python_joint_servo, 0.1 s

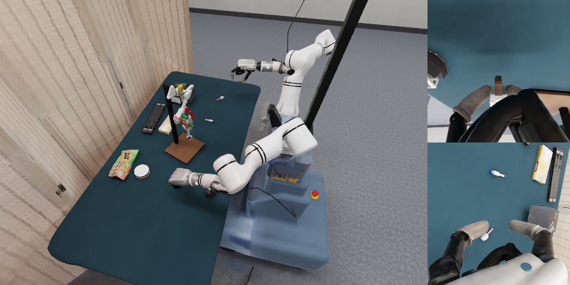R joints 142 70 -123 -106 46 -49 197, 283 -370 244, 48 31 -82, 84 10 53, 28, tips 14 94 120, 4 122 150, -8 77 94, -25 82 78, -43 76 77. L joints -50 -72 5 -98 -135 -55 204, 404 246 67, -10 -53 -84, 98 -19 0, 19, tips 18 96 114, 44 113 140, 34 76 79, 51 74 70, 61 81 51. Camera 133 785 1053, 15 -63 -76, -97 -24 0
right.servo_j([2.483, 1.219, -2.151, -1.856, 0.796, -0.851, 3.439])
right.gripper.move(0.028)
right.move_thumb(0.014, 0.094, 0.120)
right.move_index(0.004, 0.122, 0.150)
right.move_middle(-0.008, 0.077, 0.094)
right.move_ring(-0.025, 0.082, 0.078)
right.move_little(-0.043, 0.076, 0.077)
left.servo_j([-0.870, -1.256, 0.096, -1.715, -2.361, -0.958, 3.557])
left.gripper.move(0.019)
left.move_thumb(0.018, 0.096, 0.114)
left.move_index(0.044, 0.113, 0.140)
left.move_middle(0.034, 0.076, 0.079)
left.move_ring(0.051, 0.074, 0.070)
left.move_little(0.061, 0.081, 0.051)

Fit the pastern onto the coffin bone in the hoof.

right.servo_j([2.440, 1.098, -2.082, -1.989, 0.799, -0.852, 3.447])
right.gripper.move(0.035)
right.move_index(0.004, 0.121, 0.150)
left.servo_j([-0.909, -1.056, 0.082, -1.784, -2.181, -0.770, 3.362])
left.gripper.move(0.000)
left.move_thumb(0.018, 0.096, 0.115)
